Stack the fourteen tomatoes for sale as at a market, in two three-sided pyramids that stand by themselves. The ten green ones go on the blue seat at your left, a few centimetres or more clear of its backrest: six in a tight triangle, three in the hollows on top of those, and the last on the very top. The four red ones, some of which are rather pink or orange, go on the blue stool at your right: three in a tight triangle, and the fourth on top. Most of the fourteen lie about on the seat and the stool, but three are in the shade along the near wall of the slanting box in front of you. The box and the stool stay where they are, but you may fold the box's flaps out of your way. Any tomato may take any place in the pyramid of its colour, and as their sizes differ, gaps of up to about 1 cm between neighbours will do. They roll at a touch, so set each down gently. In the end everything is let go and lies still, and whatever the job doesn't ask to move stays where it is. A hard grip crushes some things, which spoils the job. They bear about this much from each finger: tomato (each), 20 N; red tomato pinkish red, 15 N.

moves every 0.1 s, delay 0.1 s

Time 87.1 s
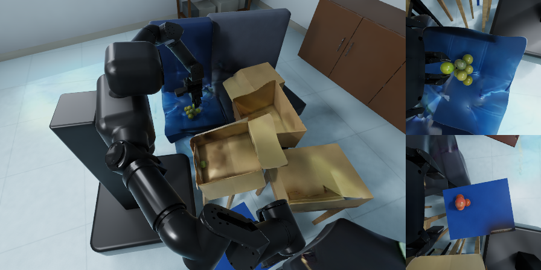C553 R557727287500600500469500595105e507616271 L491760509500600500460500592033e452631503

hold
L499508502
L499515503
L499516502
L501514501
L501511501
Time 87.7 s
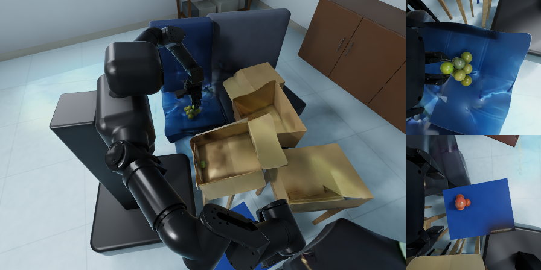C553 R557727287500600500469500595105e507616271 L491765510500600500460500591033e454634502

L501508500
L501504500
L501502499
L501501500499500500514
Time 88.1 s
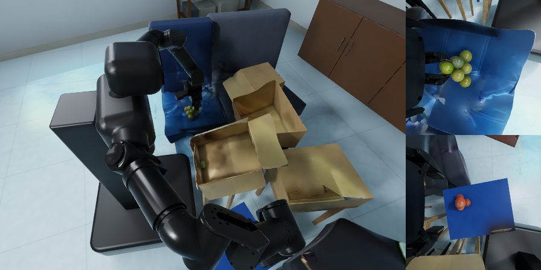C553 R557727287500600500469500595105e507616271 L491768510500600500460500591033e456637501

L501500499499500500512
L501498500500500500508
L501497499
L500485500
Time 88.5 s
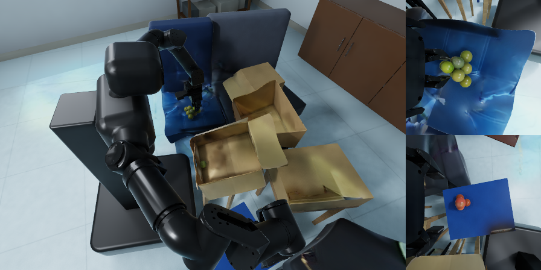C553 R557727287500600500469500595105e507616271 L491768510500600500460500591043e455636501

L499474500
L497476502499488501500
L494482502497476502500
L491489502497469502500
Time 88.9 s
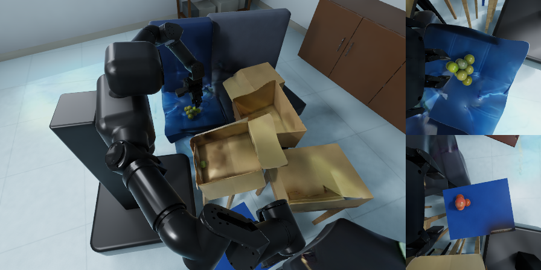C553 R557727287500600500469500595105e507616271 L491759510499600499448501586043e451632503

L495492503497467502500
L494495502496466502500
L494496505497466502500
L491498503497466502506
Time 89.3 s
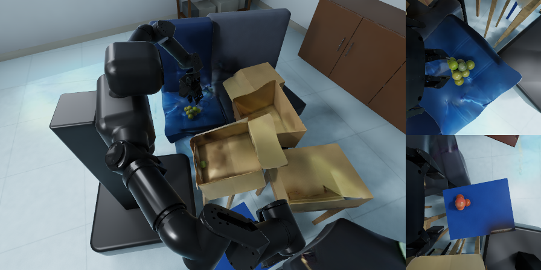C553 R557727287500600500469500595105e507616271 L488756511498600493413501550043e442632506

L492498502497466502506
L492498502496466502500
L494498502496466501500
L493499502497466502500
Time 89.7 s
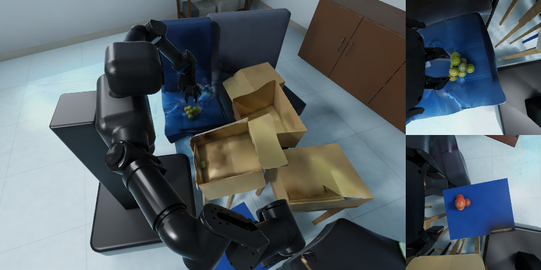C553 R557727287500600500469500595105e507616271 L484756513499599487400499500049e433633508

L493499501497467502500
L493500501497467502500
L493501502497466502500
L495504501497469501500
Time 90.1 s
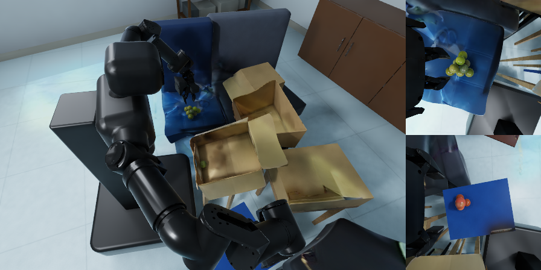C553 R557727287500600500469500595105e507616271 L480756514503599483413495451049e426634508

L494508500497472501500
L496506501499485501500
L498502502500496501500
hold
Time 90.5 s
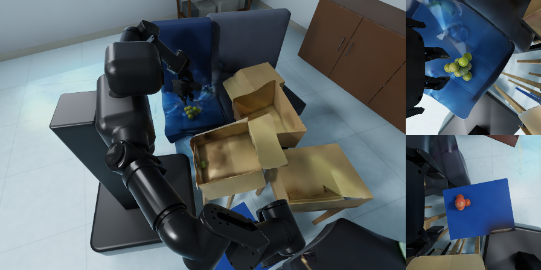C553 R557727287500600500469500595105e507616271 L479758513507598482432491427049e424635508

hold
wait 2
L500508499
L501517497
L501522496
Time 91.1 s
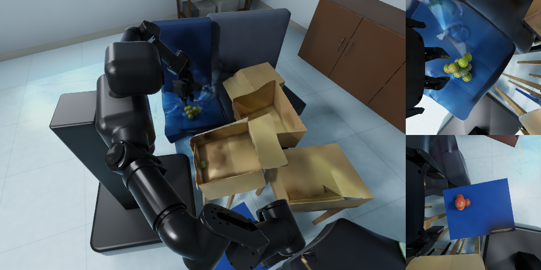C553 R557727287500600500469500595105e507616271 L479760513507598482433491427049e427636508

L500524497
L500519498
L499514498
L501506499501501500480
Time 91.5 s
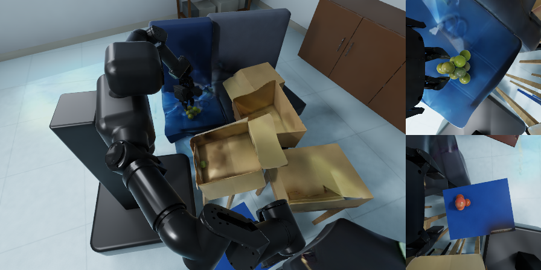C553 R557727287500600500469500595105e507616271 L479768512507598482432491427049e433639507

L501501500501501500480
L501500501500500499487
L501500500500500499495
L496489504501500500495
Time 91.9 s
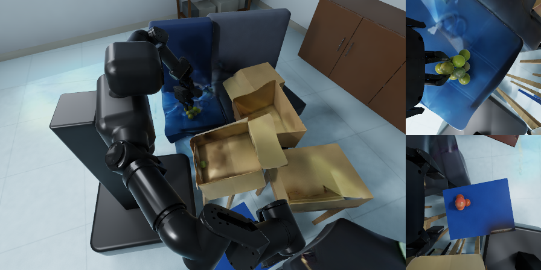C553 R557727287500600500469500595105e507616271 L479769512507598482432491427035e433639507

L492479508502500501495
L473485521508499503505
L456494530513499505500
L456507525510499505500
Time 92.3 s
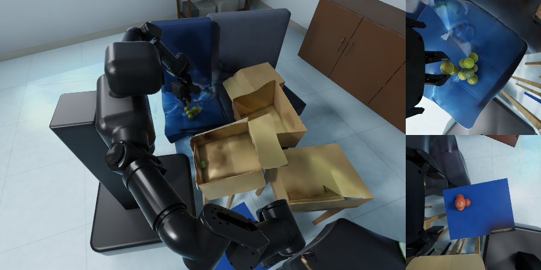C553 R557727287500600500469500595105e507616271 L472763519504600492432496427035e426636508

L471514515507500503500
L485510508504500502500
L491504502
L498501501
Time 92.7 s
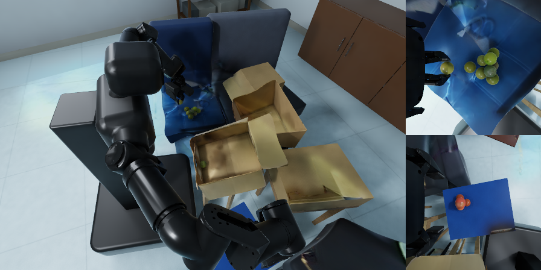C553 R557727287500600500469500595105e507616271 L462766525500600500433500426035e422637508

L498501500
hold
L498501500
L498501500
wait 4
L500507500
L499515500
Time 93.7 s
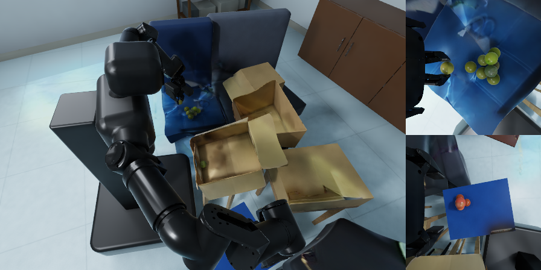C553 R557727287500600500469500595105e507616271 L462767525500600500433500426035e423637508

L499516501
L500514502
L502509501
L502506501
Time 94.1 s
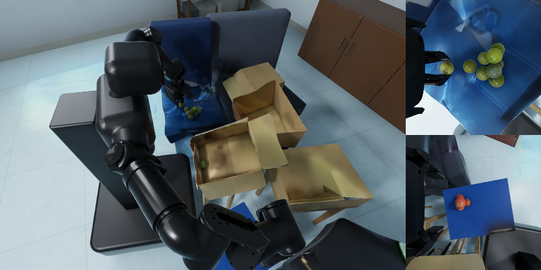C553 R557727287500600500469500595105e507616271 L461773525499600500433500426035e428640508

L503504501
L503502500
L503500500500500499514
L503499500500500499512
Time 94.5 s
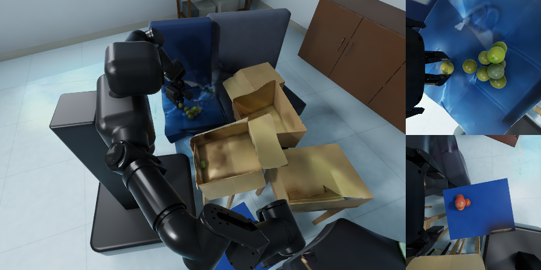C553 R557727287500600500469500595105e507616271 L461775525499600500433500426036e430641507

L503498500500500499508
L503496500
L502483500
L501470500
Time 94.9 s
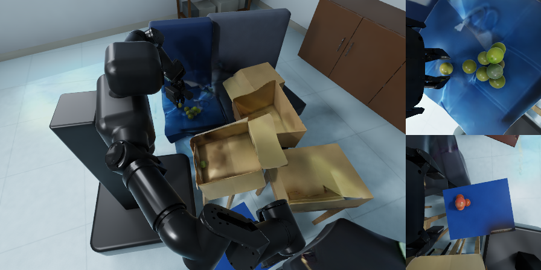C553 R557727287500600500469500595105e507616271 L461773525500600501433501426045e428640507

L516468487499500500512
L532471474499500499512
L537486472499501498508
L532500476
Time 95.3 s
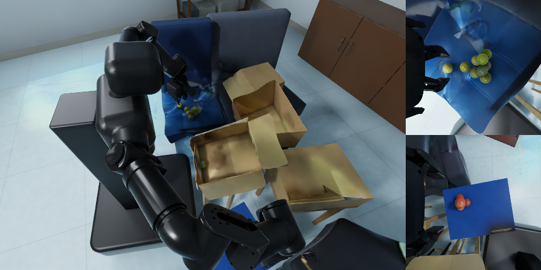C553 R557727287500600500469500595105e507616271 L468763520500600500433500426056e423635508

L515504488
L503501499
L499500502
hold
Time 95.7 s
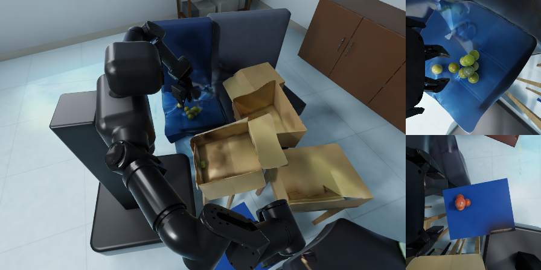C553 R557727287500600500469500595105e507616271 L474763515500600500433500426057e430635508

hold
L500508501
L500517501
L500523500
L500525500
